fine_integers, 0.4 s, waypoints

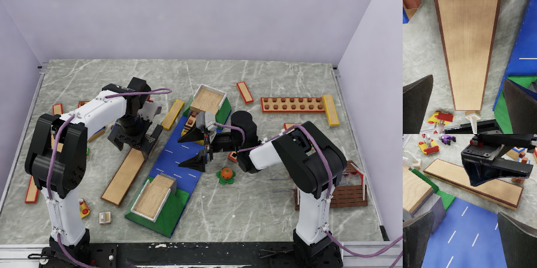R 279 32 114, -3 100 -8, 100 3 0, 78. L 314 179 57, 7 -6 -100, -41 -91 3, 86. Camera -189 9 974, 52 -4 -85, -2 -100 3
27902,3155,11442,-12461,-12856,-11419,7795,31391,17941,5734,30226,-6530,1189,8605

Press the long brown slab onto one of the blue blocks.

27904,3156,11444,-12447,-12861,-11436,7796,32810,17342,4891,30383,-6557,220,8700
